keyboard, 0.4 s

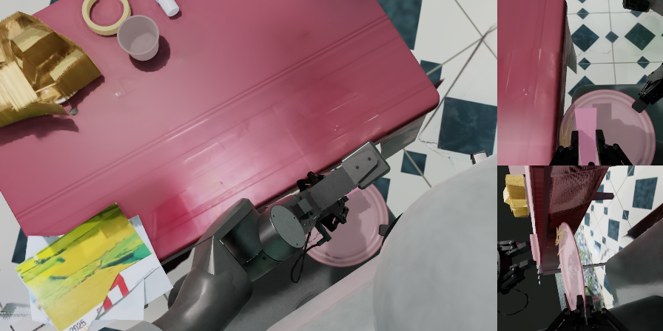R 218 1061 100, -94 32 14, 31 95 -8, 2. L 133 999 151, 47 82 32, 57 0 -82, 21. Camera 1017, 0 98 19, 100 0 0

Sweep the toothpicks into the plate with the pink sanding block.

R> x2 L> a6 r20 s9 x11
